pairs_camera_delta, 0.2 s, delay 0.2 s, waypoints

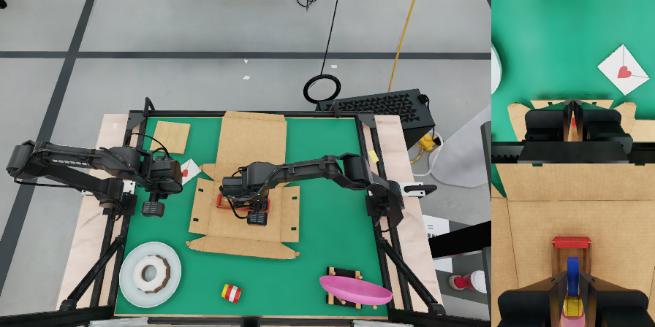R 49 134 983, 6 41 91, -10 91 -40, 11. L -251 97 930, 18 41 90, 9 -91 40, 0. Camera 1012, -1 -40 -91

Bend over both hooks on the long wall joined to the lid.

R: position x=+0 y=+3 z=+8 rotation rx=-0.1 ry=+0.0 rz=-0.1 grip=-11 | L: position x=+0 y=+0 z=+0 rotation rx=-0.1 ry=-0.2 rz=-0.1
